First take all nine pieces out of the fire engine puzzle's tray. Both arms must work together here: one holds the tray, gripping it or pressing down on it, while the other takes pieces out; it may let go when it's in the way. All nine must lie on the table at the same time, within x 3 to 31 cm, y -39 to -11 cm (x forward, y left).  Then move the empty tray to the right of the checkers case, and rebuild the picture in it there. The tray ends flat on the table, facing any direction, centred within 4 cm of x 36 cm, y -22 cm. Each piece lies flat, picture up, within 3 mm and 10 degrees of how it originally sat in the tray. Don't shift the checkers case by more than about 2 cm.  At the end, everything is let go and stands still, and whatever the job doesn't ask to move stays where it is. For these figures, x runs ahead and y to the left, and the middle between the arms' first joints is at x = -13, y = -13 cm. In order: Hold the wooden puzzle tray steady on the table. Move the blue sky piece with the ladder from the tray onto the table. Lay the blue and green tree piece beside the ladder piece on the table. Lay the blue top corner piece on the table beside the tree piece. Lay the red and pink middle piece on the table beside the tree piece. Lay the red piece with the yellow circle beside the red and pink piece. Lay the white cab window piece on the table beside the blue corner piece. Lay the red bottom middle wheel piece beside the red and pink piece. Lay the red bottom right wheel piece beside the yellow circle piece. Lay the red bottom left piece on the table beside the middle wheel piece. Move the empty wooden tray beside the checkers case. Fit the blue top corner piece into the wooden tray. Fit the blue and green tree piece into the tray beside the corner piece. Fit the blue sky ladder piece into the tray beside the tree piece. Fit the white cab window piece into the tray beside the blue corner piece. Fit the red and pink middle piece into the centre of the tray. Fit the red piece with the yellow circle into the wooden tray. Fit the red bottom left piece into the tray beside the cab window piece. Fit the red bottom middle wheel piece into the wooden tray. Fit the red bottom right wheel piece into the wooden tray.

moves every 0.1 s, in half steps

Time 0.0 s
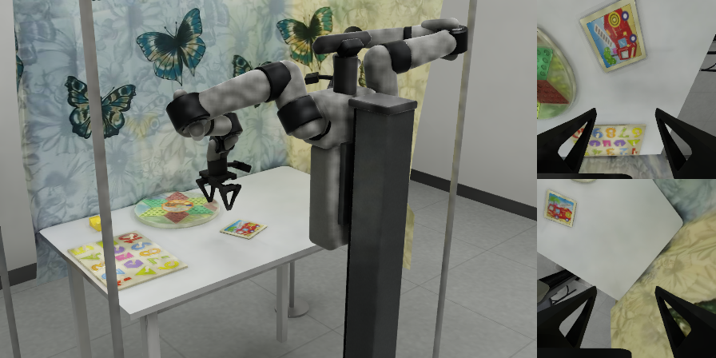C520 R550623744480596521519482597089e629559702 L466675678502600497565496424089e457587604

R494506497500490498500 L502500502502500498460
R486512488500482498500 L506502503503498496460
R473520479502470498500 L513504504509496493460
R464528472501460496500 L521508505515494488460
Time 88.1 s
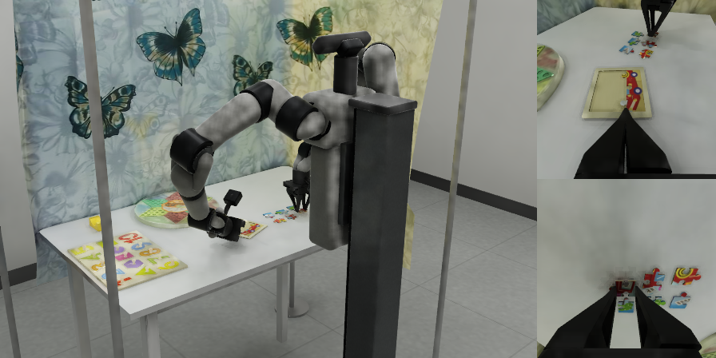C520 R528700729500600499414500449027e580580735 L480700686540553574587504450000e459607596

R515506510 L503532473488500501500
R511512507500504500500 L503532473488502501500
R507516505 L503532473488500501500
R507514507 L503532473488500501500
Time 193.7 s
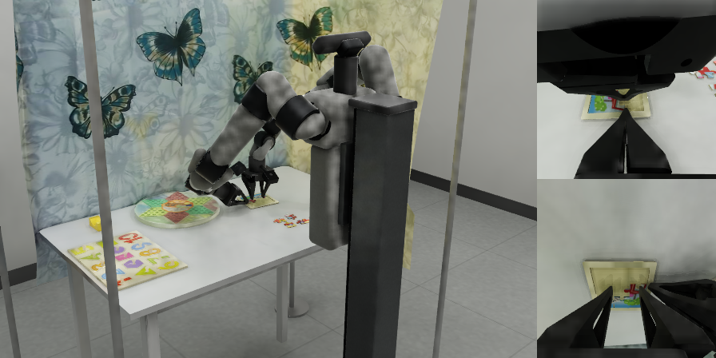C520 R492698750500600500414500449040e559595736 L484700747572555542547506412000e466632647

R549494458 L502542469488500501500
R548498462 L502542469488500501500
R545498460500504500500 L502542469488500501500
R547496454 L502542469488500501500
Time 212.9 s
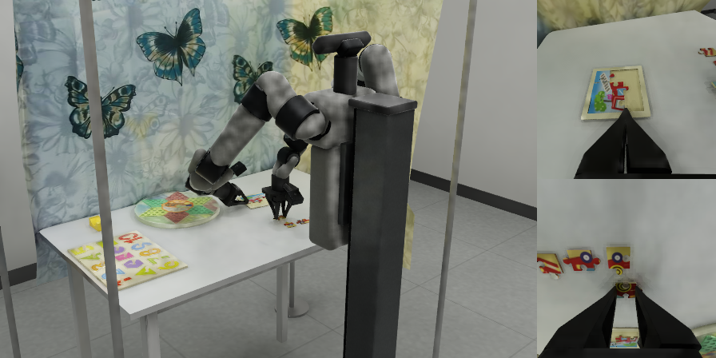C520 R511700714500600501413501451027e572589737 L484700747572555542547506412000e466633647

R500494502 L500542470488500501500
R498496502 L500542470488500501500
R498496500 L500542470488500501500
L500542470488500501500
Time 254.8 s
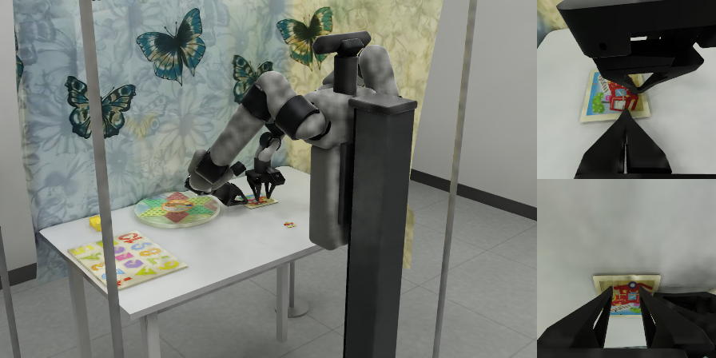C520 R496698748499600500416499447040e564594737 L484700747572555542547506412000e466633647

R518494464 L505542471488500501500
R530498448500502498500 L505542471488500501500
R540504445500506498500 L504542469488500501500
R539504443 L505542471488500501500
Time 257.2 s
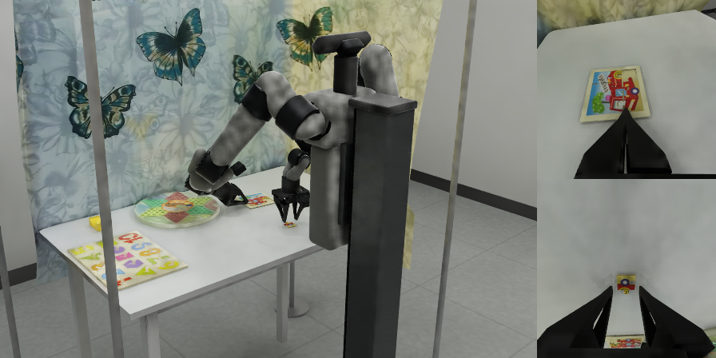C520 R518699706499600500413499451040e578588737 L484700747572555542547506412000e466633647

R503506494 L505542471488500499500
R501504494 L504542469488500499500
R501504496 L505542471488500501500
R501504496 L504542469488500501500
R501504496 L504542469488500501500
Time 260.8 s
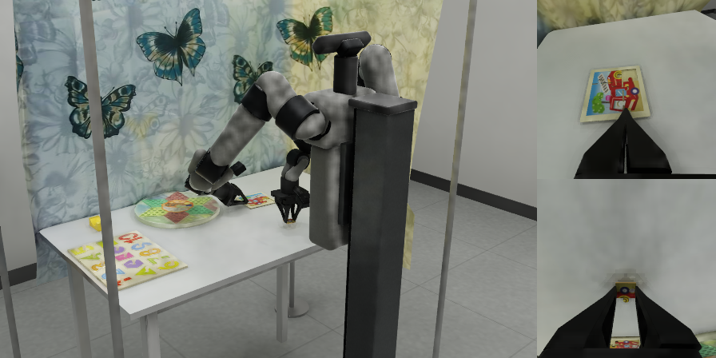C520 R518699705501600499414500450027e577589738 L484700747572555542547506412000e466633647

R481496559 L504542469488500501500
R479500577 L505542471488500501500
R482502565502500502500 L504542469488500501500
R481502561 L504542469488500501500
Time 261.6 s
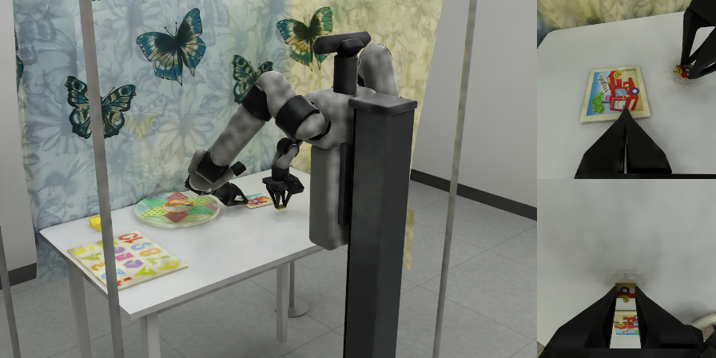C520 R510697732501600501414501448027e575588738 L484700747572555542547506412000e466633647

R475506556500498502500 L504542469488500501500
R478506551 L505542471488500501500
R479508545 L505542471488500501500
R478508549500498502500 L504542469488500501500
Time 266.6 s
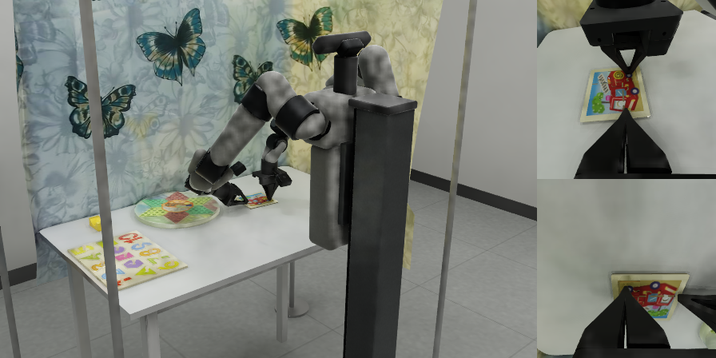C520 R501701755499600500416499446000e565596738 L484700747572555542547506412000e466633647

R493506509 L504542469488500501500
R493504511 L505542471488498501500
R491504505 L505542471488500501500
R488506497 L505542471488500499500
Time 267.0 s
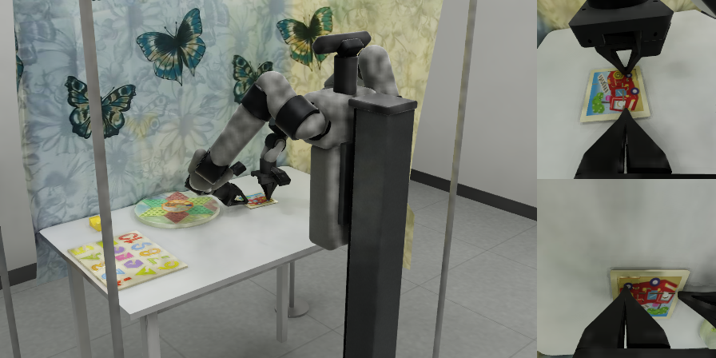C520 R500701756499600499416499446000e563597737 L484700747572555542547506412000e466633647

R485504492 L504542469488500499500
R480502486 L504542469488500499500
R490504487 L504542469488500501500
R501506490 L504542469488500501500
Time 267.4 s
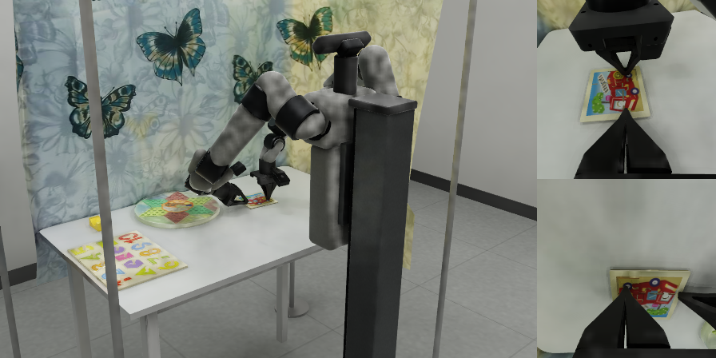C520 R500701756501600501416501446000e563597737 L484700747572555542547506412000e466633647

R509506493 L504542469488500501500
R519506492 L505542471488500501500
R519496492 L505542471488500501500
R516484498 L504542469488500501500
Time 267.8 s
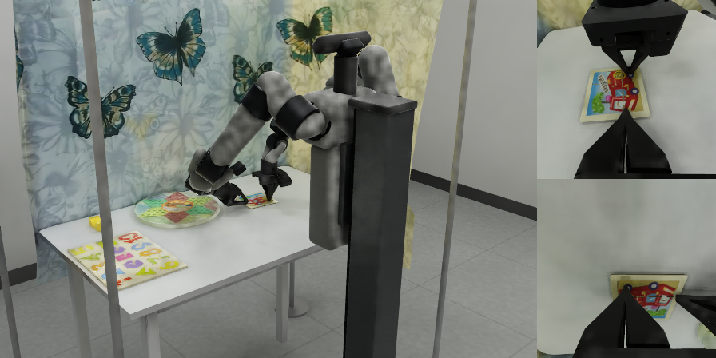C520 R501701754499600500416499445000e565596738 L484700747572555542547506412000e466633647

R505480495500502498540 L504542469488500501500
R495476493500502498540 L504542469488500501500
R495486493500500500532 L505542471488500501500
R500496498502500500511 L505542471488500501500
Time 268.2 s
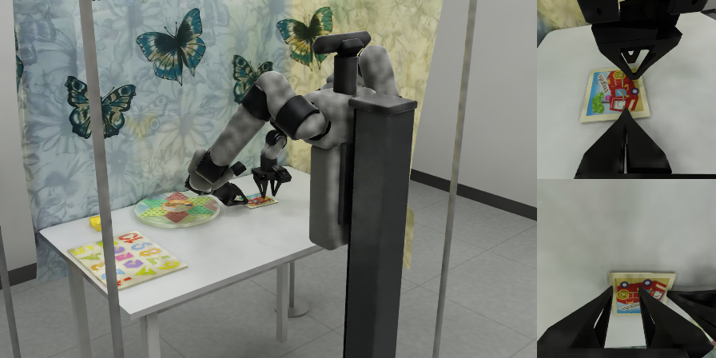C520 R501697752499600499416499446039e566593738 L484700747572555542547506412000e466633647

R504502501 L504542469488500501500
R504502503 L504542469488500501500
R504502501 L504542469488500501500
R504502501 L504542469488500501500
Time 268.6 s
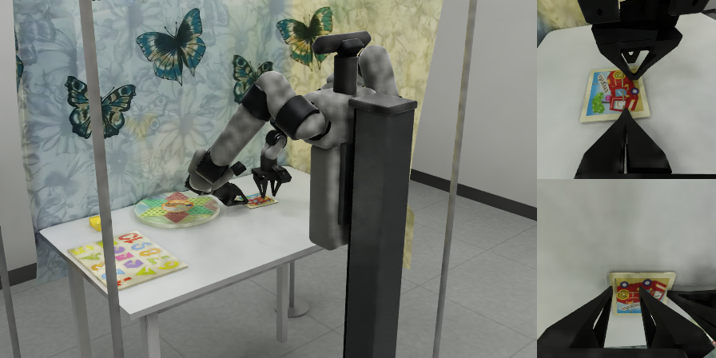C520 R501697752499600500416499446040e566593738 L484700747572555542547506412000e466633647

R504502501 L504542469488500501500
L504542469488500501500
L504542469488500501500
L505542471488500501500
L505542471488500501500
R498504500500500500460 L504542469488500501500
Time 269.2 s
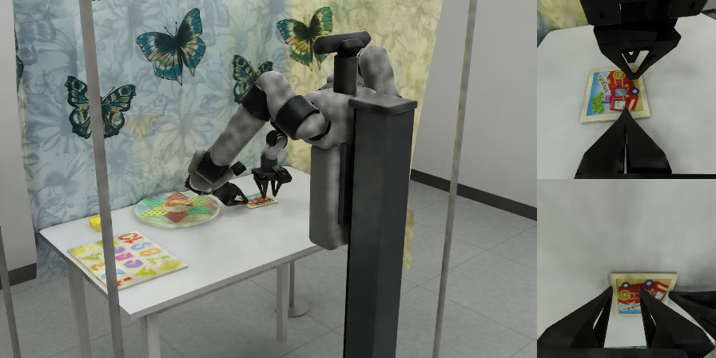C520 R501698753499600500416500446032e566593738 L484700747572555542547506412000e466633647

R496510502500500500460 L504542469488500501500
R494514503498500500476 L504542469488500501500
R490514501 L505542471488500499500
R491514495 L504542469488500501500
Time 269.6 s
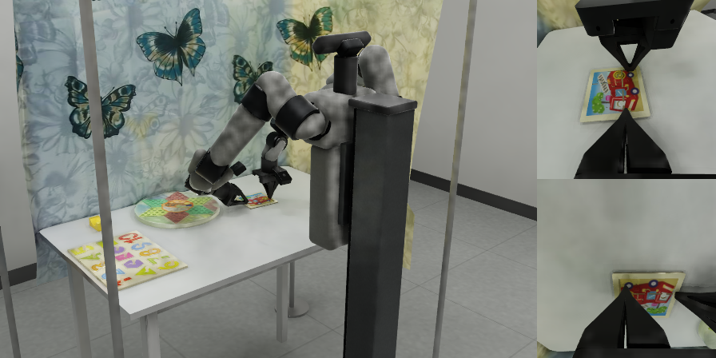C520 R502700754500600500415501447000e566595738 L484700747572555542547506412000e466633647

R489512491 L504542469488500501500
R489512495 L505542471488500501500
R492514497 L504542469488498501500
R496510499 L504542469488500501500
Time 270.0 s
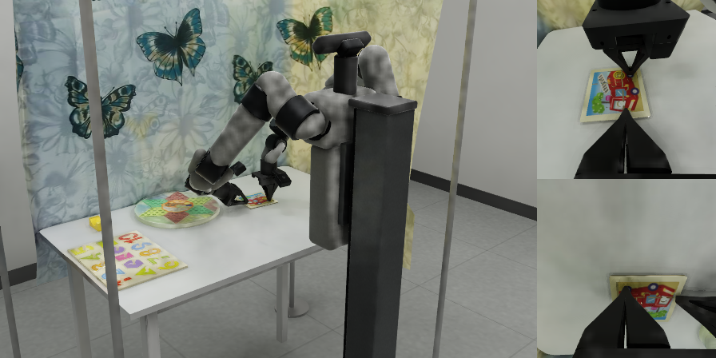C520 R501701754500600500416500446000e565596738 L484700747572555542547506412000e466633647

R502506502 L505542471488500499500
R506506503 L504542469488500499500
R511506505 L504542469488500499500
R511496505 L505542471488500501500
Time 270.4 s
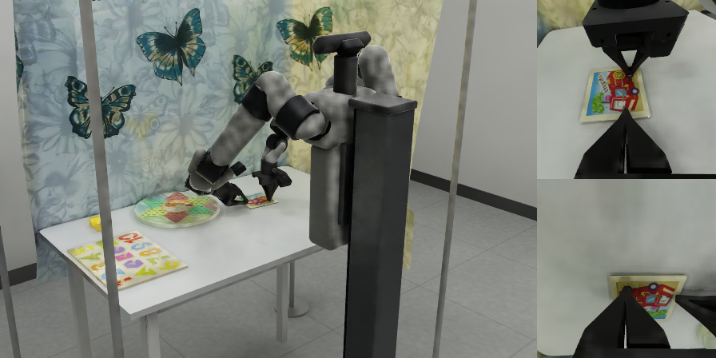C520 R502701754499600500416499446000e565596738 L484700747572555542547506412000e466633647

R511484507 L504542469488500501500
R501478494500500500540 L502542469488500499500
R488476483500500500540 L505542471488500499500
R486484484500500500531 L504542469488500501500
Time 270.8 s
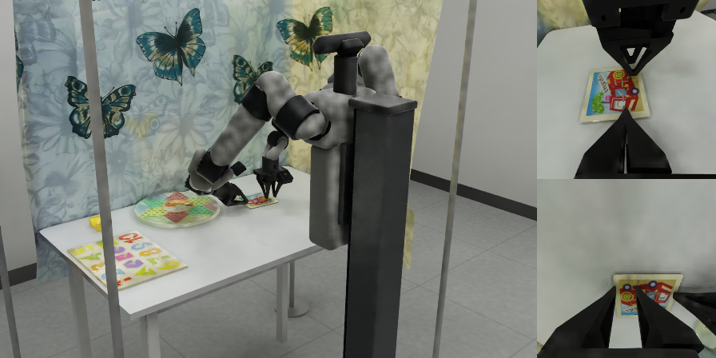C520 R502698753500600500416500446034e567594738 L484700747572555542547506412000e466633647

R493494495500500500511 L504542469488498501500
L505542471488498501500
R498502496 L505542471488500499500
R498502496 L504542469488500499500
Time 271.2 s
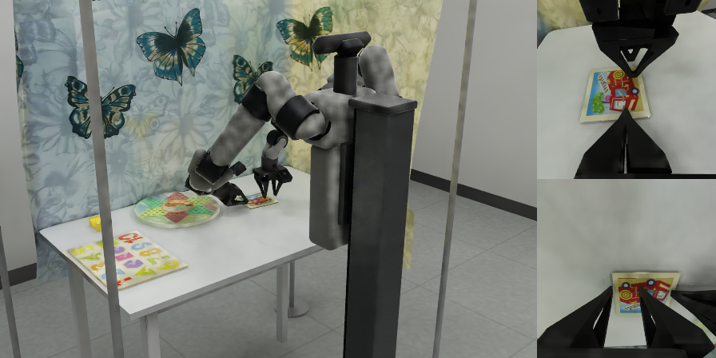C520 R502697753500600500416500446040e567593738 L484700747572555542547506412000e466633647

R498502496 L504542469488500499500
R498500496 L505542471488500499500
R498500496 L502542469488500499500
R498500496 L504542469488500501500
L504542469488500501500
L505542471488500501500
L504542469488500501500
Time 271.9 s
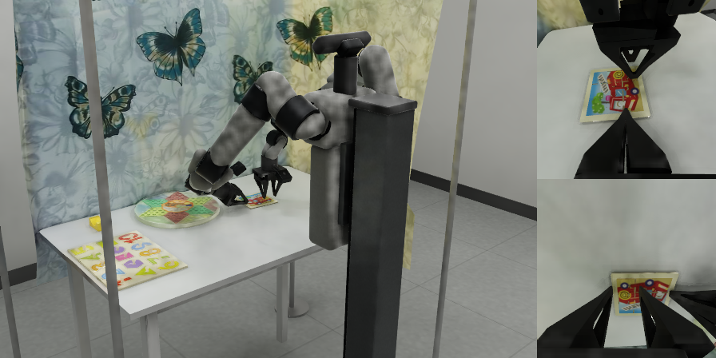C520 R502697753500600500416500446040e567593738 L484700747572555542547506412000e466633647

R498484500500500500540 L500524486488498501500
R498468500500500500540 L498504502488500501500
R486450514500498500535 L498496500490500501500
R475440527502498500516 L496490497494498501500
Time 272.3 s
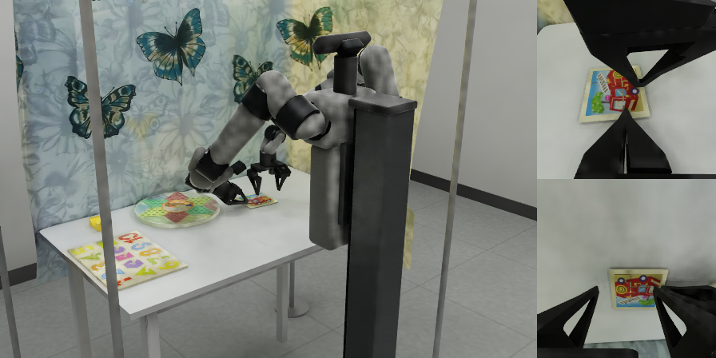C520 R500692753500600499416500446085e566590738 L484700747572557539546502411000e466632648

R470446534502502500506 L498488496
R467456524 L492478497
R470468518 L488468499
R483482512 L479446493500496502540
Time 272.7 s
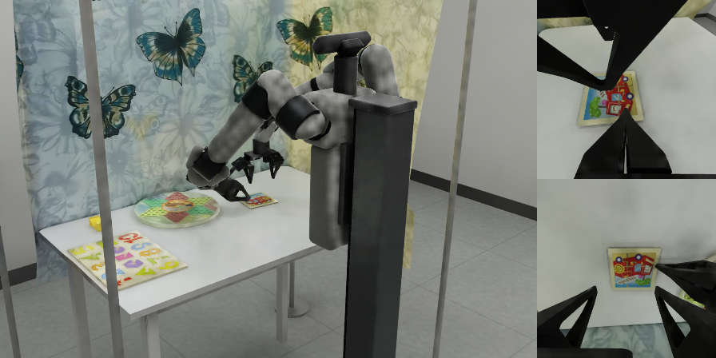C520 R495684757500600499416500446088e563588737 L486695745573557538546500411004e464629645

R493492505 L470436482500496502540
R498496502 L465452480499496504540
R500496504 L462472472497496504540
R500496504 L470480467498498502540
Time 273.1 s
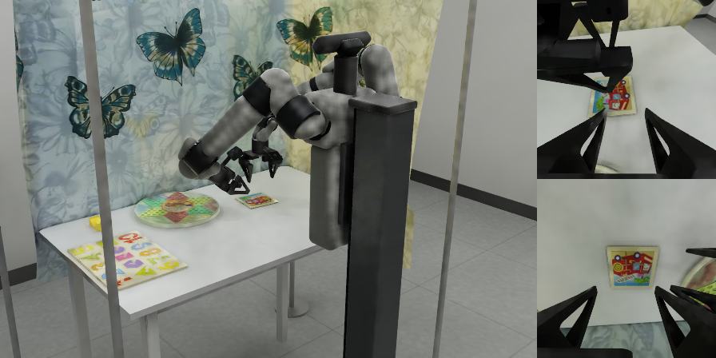C520 R494684757500600499416500446088e562588737 L482686741573557538546501411066e459624639

R499496504 L470484467498496502531
R499496504 L471484475498496502514
L479484480
L484488488
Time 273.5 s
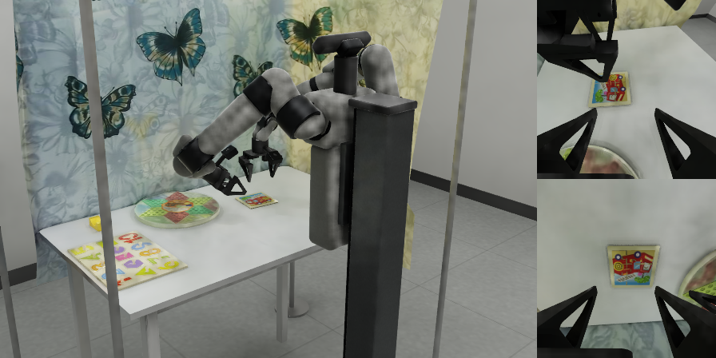C520 R494684758500600499416500446088e562588737 L478684736572558539547501412087e457621634

L487492490
L487492492
L487490492
L489488491
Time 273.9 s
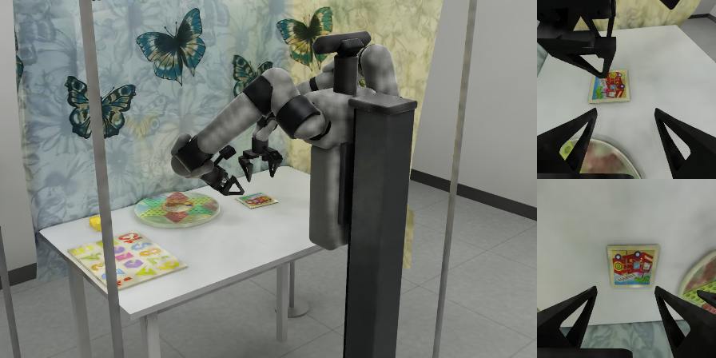C520 R494683758500600499416500446088e562588737 L476683735572558539548500412087e457620633

L491488491
L491490491
L491492491
L493492495
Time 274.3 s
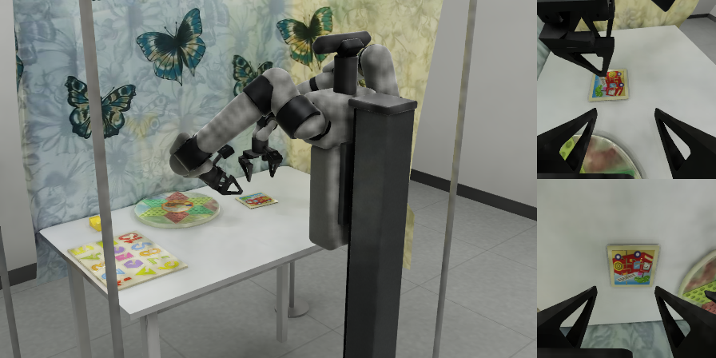C520 R494683758500600499416500446088e562588737 L475682733571558539548500412087e456619631

L496494497
L498494498
L498494498
L498494498
L496494499
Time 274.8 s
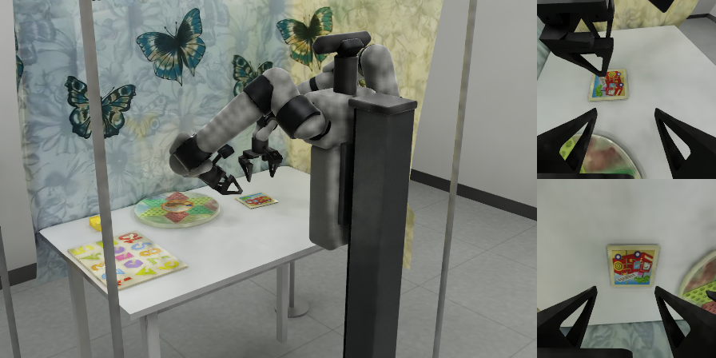C520 R494683758500600499416500446088e562588737 L475682733571558539548500412087e456619631

L496496500
hold
hold
hold
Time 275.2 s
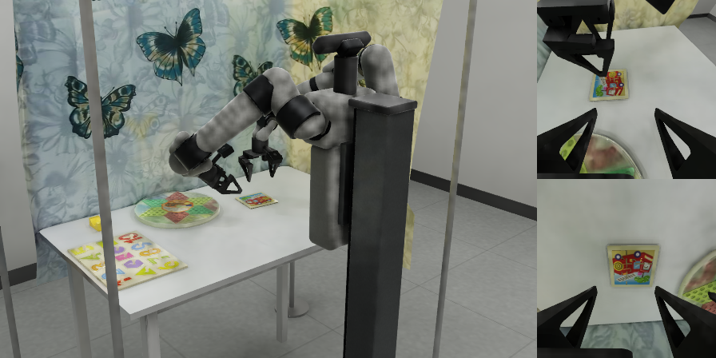C520 R494683758500600499416500446088e562588737 L475681733571558539548501412087e456618631

hold
hold
hold
hold
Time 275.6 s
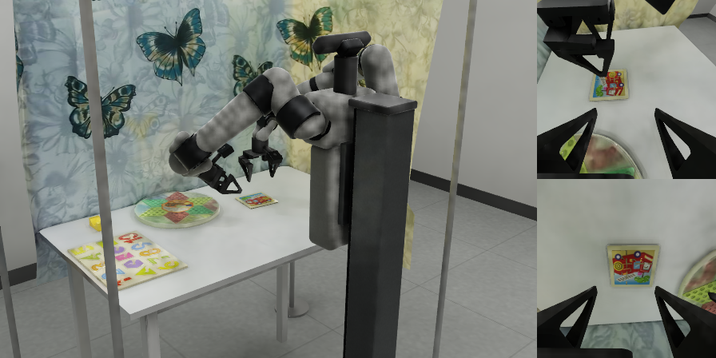C520 R494683758500600499416500446088e562588737 L475681733571558539547501412087e456618631

hold
hold
hold
hold
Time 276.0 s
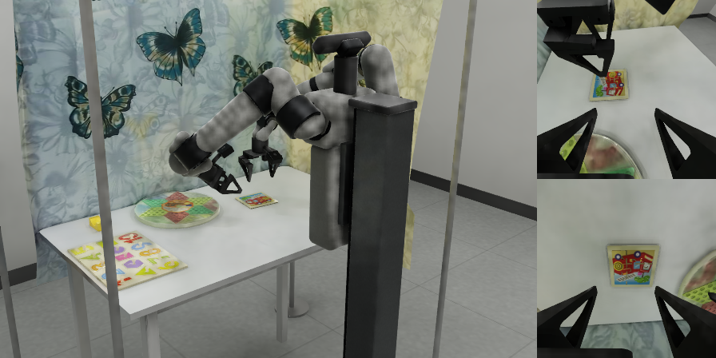C520 R494683758500600499416500446088e562588737 L475681733571558539547501412087e456618631

done
